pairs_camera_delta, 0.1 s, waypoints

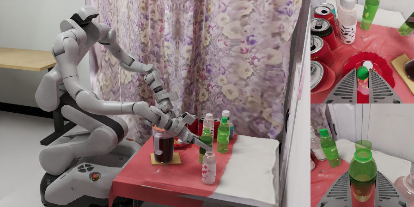R 262 214 1729, 82 47 34, 22 31 -93, 75. L 130 143 2066, 44 90 -8, -40 12 -91, 33. Camera 930, 0 -94 -34

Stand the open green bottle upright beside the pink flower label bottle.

R: position x=+1 y=+17 z=+4 rotation rx=-1.3 ry=+0.1 rz=-1.2 grip=-30 | L: position x=+2 y=+13 z=+11 rotation rx=+4.2 ry=+2.1 rz=-1.4 grip=-15
